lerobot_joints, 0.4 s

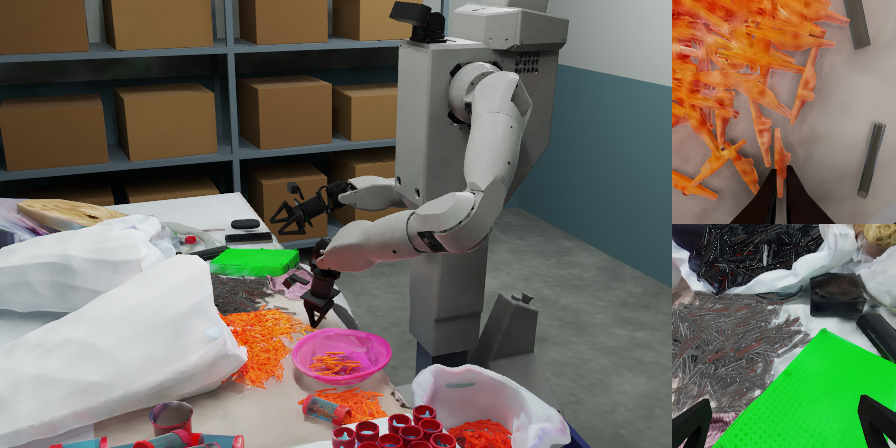R joints 32 -5 -3 126 -4 -26 0, 444 -251 156, 93 0 -37, 1 -100 2, 89. L joints 56 48 -98 -105 86 49 -28, 449 117 14, 16 -14 -98, -72 -69 -1, 6. Camera 951 1708 897, -31 -89 -34, -94 33 0
{"right_j1.pos": 31.7, "right_j2.pos": -4.5, "right_j3.pos": -3.4, "right_j4.pos": 125.9, "right_j5.pos": -4.4, "right_j6.pos": -26.1, "right_j7.pos": 0.4, "right_grip.pos": 99, "left_j1.pos": 56.2, "left_j2.pos": 48.4, "left_j3.pos": -98.5, "left_j4.pos": -105.2, "left_j5.pos": 85.9, "left_j6.pos": 48.7, "left_j7.pos": -27.8, "left_grip.pos": 7}

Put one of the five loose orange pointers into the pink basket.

{"right_j1.pos": 31.7, "right_j2.pos": -4.7, "right_j3.pos": -3.8, "right_j4.pos": 125.9, "right_j5.pos": -4.7, "right_j6.pos": -26.1, "right_j7.pos": 0.7, "right_grip.pos": 99, "left_j1.pos": 55.2, "left_j2.pos": 48.3, "left_j3.pos": -97.5, "left_j4.pos": -105.0, "left_j5.pos": 85.5, "left_j6.pos": 49.4, "left_j7.pos": -27.5, "left_grip.pos": 0}
